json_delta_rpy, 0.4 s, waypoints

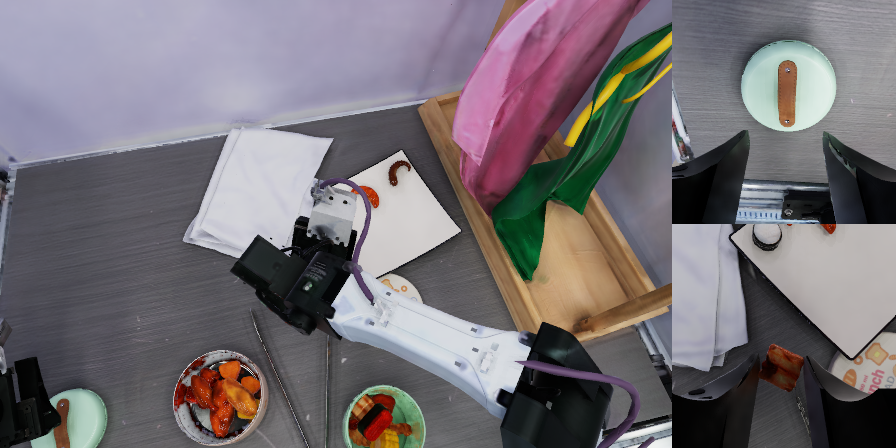R 404 -40 107, 70 -33 -63, -46 -89 -5, 36. L 250 418 102, 29 1 -96, 5 -100 1, 57. Camera 147 2 769, 42 -10 -90, -22 -98 0

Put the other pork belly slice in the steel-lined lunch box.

{"right": {"position": {"x": -120.2, "y": 115.4, "z": 13.8}, "rotation": {"roll": -0.5, "pitch": 3.8, "yaw": 18.4}, "grip": 0.00}, "left": {"position": {"x": 0.0, "y": 0.1, "z": 0.1}, "rotation": {"roll": 0.1, "pitch": 0.0, "yaw": 0.0}, "grip": 0.66}}
